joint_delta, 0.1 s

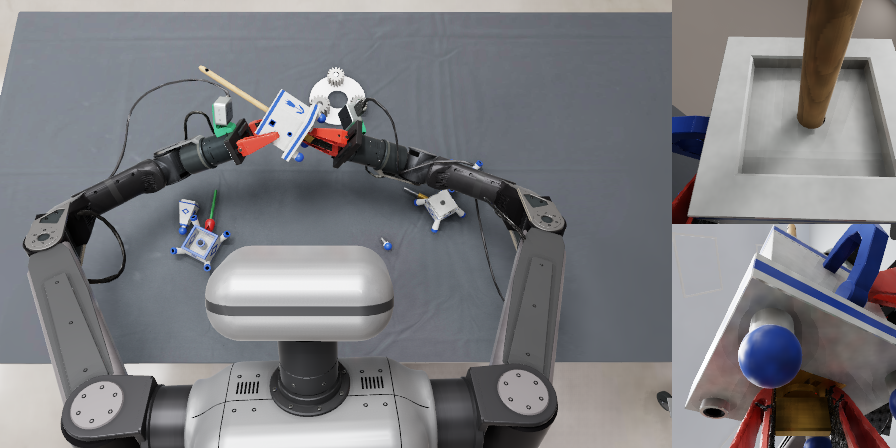R joints 13 153 -98 122 -46 -50, 484 2 263, 10 92 39, -3 39 -92, 24. L joints -13 147 -100 60 -52 -82, 499 67 269, 13 -92 37, -77 14 63, 70. Camera 30 -19 1142, 31 -2 -95, -3 -100 1

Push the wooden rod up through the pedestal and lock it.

R484515476521464572476 L500500500499500500458
